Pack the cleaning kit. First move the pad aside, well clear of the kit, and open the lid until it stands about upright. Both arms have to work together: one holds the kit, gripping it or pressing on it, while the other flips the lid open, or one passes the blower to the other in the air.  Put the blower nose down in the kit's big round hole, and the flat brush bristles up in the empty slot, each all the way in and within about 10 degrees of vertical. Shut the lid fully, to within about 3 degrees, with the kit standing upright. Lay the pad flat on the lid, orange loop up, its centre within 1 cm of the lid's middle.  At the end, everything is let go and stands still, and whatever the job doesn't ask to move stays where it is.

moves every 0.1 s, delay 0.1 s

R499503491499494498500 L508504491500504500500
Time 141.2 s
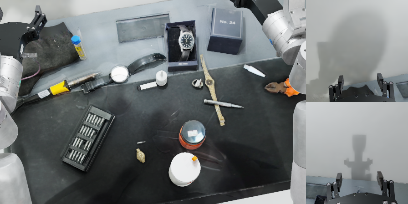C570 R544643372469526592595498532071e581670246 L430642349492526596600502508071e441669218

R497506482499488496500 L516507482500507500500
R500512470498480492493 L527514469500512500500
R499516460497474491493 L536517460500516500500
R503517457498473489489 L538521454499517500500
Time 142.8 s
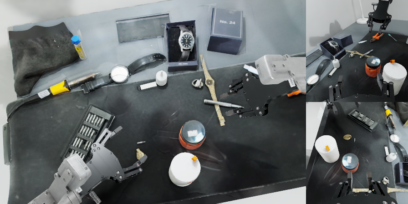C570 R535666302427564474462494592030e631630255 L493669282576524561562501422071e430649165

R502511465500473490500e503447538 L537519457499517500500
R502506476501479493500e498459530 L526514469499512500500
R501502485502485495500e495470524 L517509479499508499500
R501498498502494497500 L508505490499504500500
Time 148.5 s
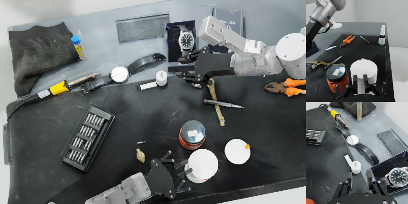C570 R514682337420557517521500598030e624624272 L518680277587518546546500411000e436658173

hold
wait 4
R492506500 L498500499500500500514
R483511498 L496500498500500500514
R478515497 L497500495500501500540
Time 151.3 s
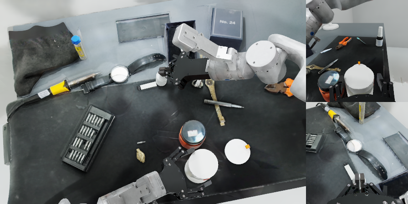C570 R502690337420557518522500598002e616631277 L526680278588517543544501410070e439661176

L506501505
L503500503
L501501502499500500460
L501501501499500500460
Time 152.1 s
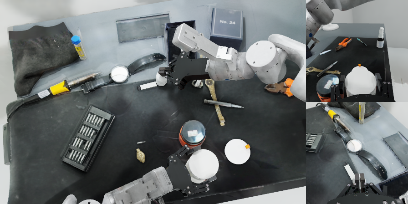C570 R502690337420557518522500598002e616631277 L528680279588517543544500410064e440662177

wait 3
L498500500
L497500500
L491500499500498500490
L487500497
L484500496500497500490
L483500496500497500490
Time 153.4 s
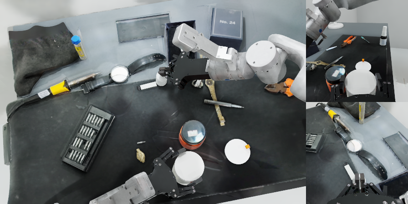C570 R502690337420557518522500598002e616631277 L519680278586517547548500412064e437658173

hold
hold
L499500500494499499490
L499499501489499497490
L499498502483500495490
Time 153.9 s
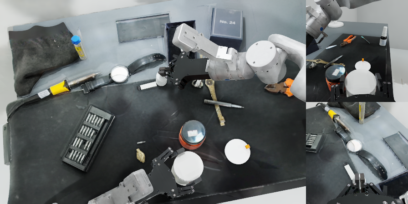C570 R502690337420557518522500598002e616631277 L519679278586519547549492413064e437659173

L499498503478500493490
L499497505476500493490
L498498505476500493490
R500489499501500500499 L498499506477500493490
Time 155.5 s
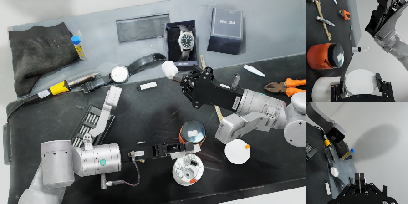C570 R509658319407500536520417552002e633622259 L517676287597518515518402501064e430665202

R509482484525497506499 L496506505485501497490e474486519
R507486489518498505499 L498504503494500500514
R505492494511499503499 L500501501499500501508
R503496498506500501499 L500501499500500501507e490493504
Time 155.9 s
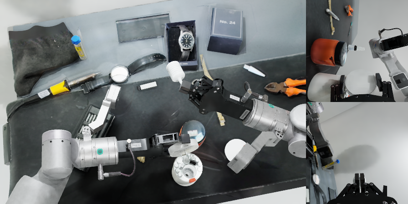C570 R512653313406484530524407528002e633622257 L516677288598517512515402514069e422661208

R502499501 Le490493504
R501499502
R500499502
R500499502
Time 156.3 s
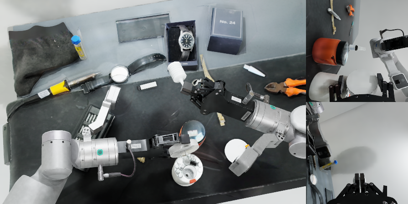C570 R512652313406484530524407526002e633622257 L516677288598517512515402514070e420660209

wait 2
L498498510
L497497519
L490489529501496494495
L484481534502493487495e496496514
L478476540502490484489e496495515
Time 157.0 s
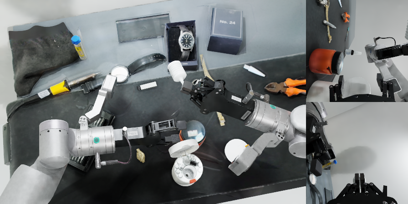C570 R512652313406484530524407526002e633622257 L513671299598506517504401513067e421660214

L474476544502490484492
L476475543502490483489
L478475540501490483493
L484482528501493488494e499496514
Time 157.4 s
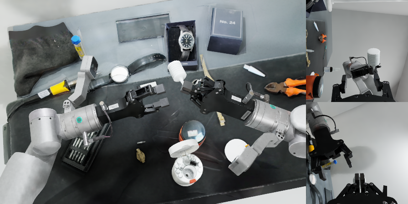C570 R512652313406484530524407526002e633622257 L503661316593483531479403509054e423660219

L489488519501496493500e492492513
L495498509
L498500503
hold
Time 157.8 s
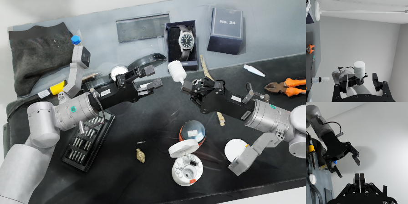C570 R512652313406484530524407526002e633622257 L500657320591477534473404507052e423659223

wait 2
L508498505498499499500
L517496510497498499500
L524493509
L524492508
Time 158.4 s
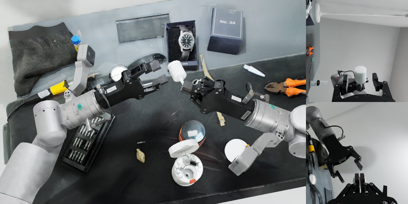C570 R512652313406484530524407526002e633622257 L505657324590477537472405509052e424660225

L518493506e503499511
L514495505e501498509
L507498503500500500460
L503499501499500499460
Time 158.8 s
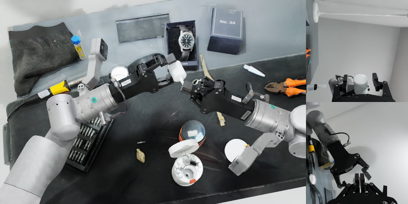C570 R512652313406484530524407526002e633622257 L511654326590476536471405509040e426660228

L501500500499500500461
L501500500500500500480
L500500500500500500481
L500500500500500500481
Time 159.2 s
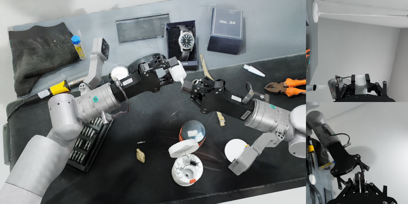C570 R512652313406484530525407526002e633622257 L511655326590477536471405510021e426660228

R501500500500500500531 L500500500500500500481
R501500499500500500531
R501501499500499500523 L492502494502500501490
R501501499500499500506 L484503488504499502490
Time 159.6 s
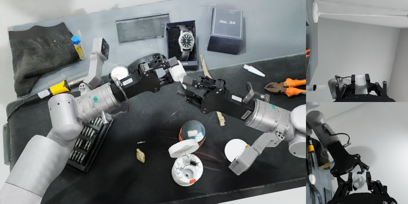C570 R512652313406484530525407526031e634622256 L511655325590476536472404508021e425660226

R509503498499500499500 L485502477511497509490
R516504495498501498500 L492500468519496515490
R508513500492503491500 L495496464522496516490
R497519505486505484500 L496496463522496516490
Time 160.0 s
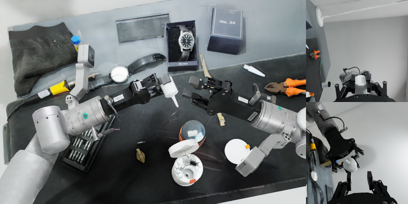C570 R516656313406491533519407531032e635619255 L507655314592485536490402484021e419657216

R488517508484505481500 L496496463523495516490
R484515510483505480500 L495497463523495516490
R482514511483505481500 L496497462522496516490
R481513511484505481500 L496497462522496517490
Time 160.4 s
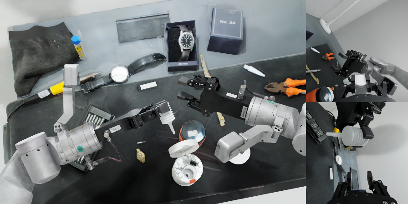C570 R511666318413530539496417555032e634617258 L505653299592495540516414452021e410650202

R479512511484505481494 L497499461522496517490
R477510512484505482494 L497501461522496516490
R476510513484505482494 L497507461522496516490
R476510514484506481500 L497513460521496517490
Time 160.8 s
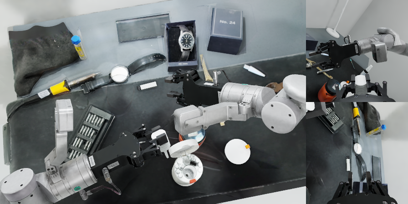C570 R506675322432565534479439576026e624624270 L503654285589502546539443428021e403638189

R476511513484506481500 L497520461521496517490
R474511512484505482500 L497525461521496516490
R476512514483505481500 L497528462519496515490
R476512515483505480500 L498528463518496515490
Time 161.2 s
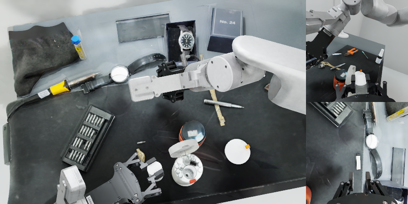C570 R499683326458589517473470591025e602625289 L501662270584507554555482418021e399625181

R477512515485505481500e431478535 L499521472513497511490
R478512514486505482500e430474526 L499515481507498506490
R484508511489503487500 L499508491503499503490
R489503510494502491500 L500504497
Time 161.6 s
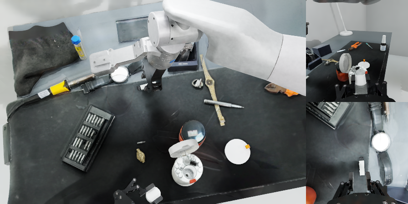C570 R492689331483598499476497597025e579618300 L501669262581509558558500419021e399621178

R494502505498501496500
R496501501e493493502
Re498494501
R501499502
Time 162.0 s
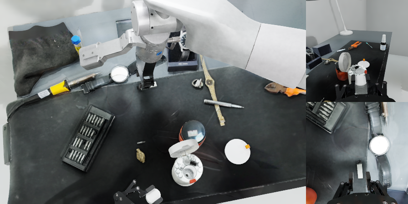C570 R491689332486599497477500597025e572615301 L501669262581509558558500419021e400622177

hold
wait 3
L512495506501497498490
L524490513503494496490
L534485522504492494490
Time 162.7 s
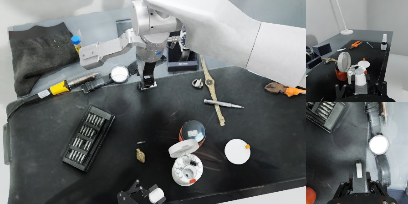C570 R491689332486599497477500597025e572613302 L506668264579507561561500421021e405628175

Re498487502 L538486527504491495490
R499510500500498500500e496491502 L534493528503490496490
R501518504501496499500 L529502527501490498490
R499526499499497499500 L516512516499492500490
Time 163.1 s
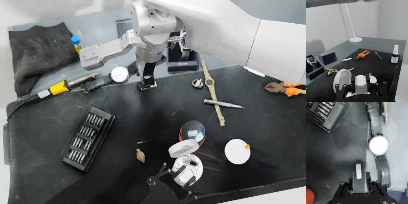C570 R491692332486599497474499596025e571613302 L519667275570502571571501430021e419645170

R499528498499498499500 L504517505498495500490
R499523498 L500520500
R499519497 L500518499
R499514498 L500514500
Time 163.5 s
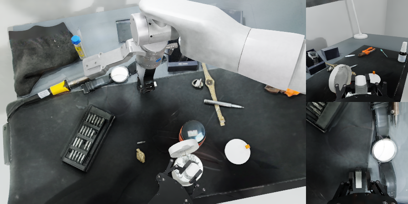C570 R491701332487599496472500596025e569616301 L521674276567504574574499433021e426650170

R499510498 L500512501
R499506499500500501476e499495501 L500510501
R499504499500500501476e499493502 L500509500
R500501501501500500487 L500504500
